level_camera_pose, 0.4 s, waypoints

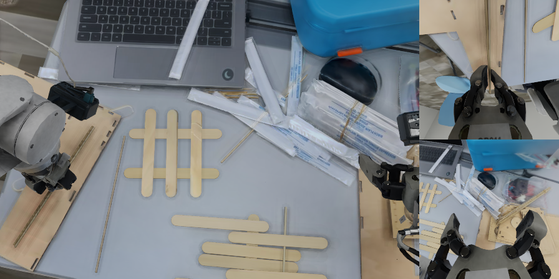R 270 879 334, -12 58 81, 99 0 14, 126. L -234 985 324, -1 100 1, 88 1 -48, 5. Camera 1023, 0 93 37, 100 0 0
R567720333488558581599500514126 L442746331499600501588501452005

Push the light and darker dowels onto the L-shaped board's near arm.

L438751331500600500590500457000
